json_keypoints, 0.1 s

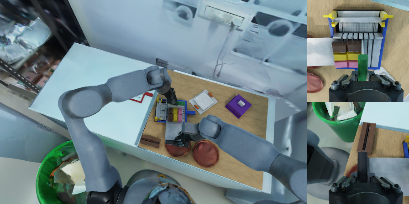R 315 3 123, -17 36 -92, 97 24 -8, 24. L 534 60 157, 10 -45 -89, 97 23 -1, 22. Camera 104 57 1068, 39 14 -91, 33 -95 0
{"right": {"points": [335.4, -40.1, 233.5, 293.8, -2.0, 125.3, 336.3, 8.7, 121.6]}, "left": {"points": [522.1, 114.4, 263.3, 554.0, 65.4, 156.5, 513.3, 55.6, 157.0]}}

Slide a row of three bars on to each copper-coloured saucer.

{"right": {"points": [335.5, -40.2, 233.4, 305.4, 0.9, 124.3, 324.7, 5.8, 122.6]}, "left": {"points": [503.2, 109.6, 263.3, 523.6, 57.9, 156.5, 504.1, 53.3, 156.9]}}
